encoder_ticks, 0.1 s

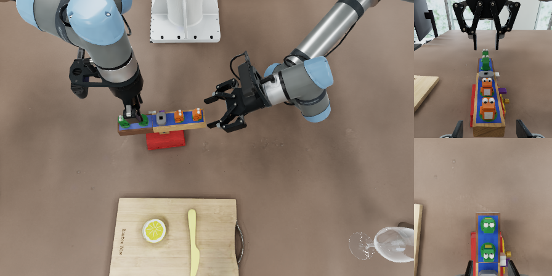R joints 40 -48 97 -100 117 -213, 495 -127 172, 0 3 -100, -100 -6 0, 51. L joints -37 -128 -61 -189 -121 -11, 483 56 122, 6 -86 -51, -100 -7 -1, 75. Camera 848 10 803, -39 5 -92, 5 100 4
2504,1498,3151,912,3378,-379,51,1626,596,1354,-106,677,1927,75

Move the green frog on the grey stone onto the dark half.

2523,1515,3188,853,3389,-396,50,1607,632,1290,-81,659,1920,74
